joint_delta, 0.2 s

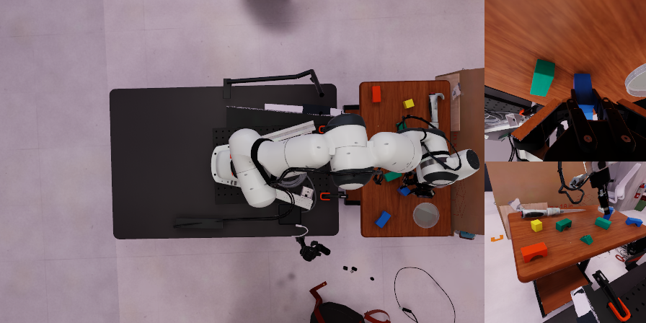R joints 19 44 -23 -94 -7 113 139, 578 -81 48, -38 -38 -84, 70 -71 0, 29. Camera 9 69 2018, -3 -3 -100, 100 2 -3

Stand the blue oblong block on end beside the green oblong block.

R496499505500500500501472
